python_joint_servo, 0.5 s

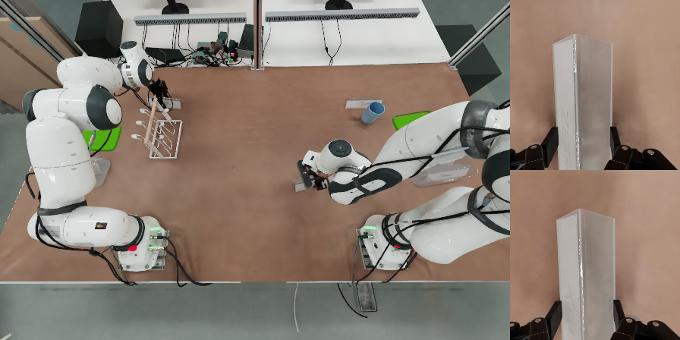R joints 40 8 7 -162 -8 170 -50, 238 -255 10, 0 0 -100, 97 26 0, 60. L joints -4 50 6 -82 -7 132 -77, 720 544 8, 0 0 -100, 99 -14 0, 60. Camera -53 22 936, 35 1 -94, -1 -100 -1
right.servo_j([0.702, 0.138, 0.118, -2.820, -0.134, 2.958, -0.871])
right.gripper.move(0.060)
left.servo_j([-0.075, 0.879, 0.107, -1.437, -0.118, 2.306, -1.344])
left.gripper.move(0.060)

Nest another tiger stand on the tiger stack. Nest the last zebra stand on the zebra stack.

right.servo_j([0.697, -0.189, 0.166, -2.838, 0.052, 2.653, -1.005])
right.gripper.move(0.021)
left.servo_j([-0.081, 0.758, 0.117, -1.456, -0.106, 2.204, -1.350])
left.gripper.move(0.020)
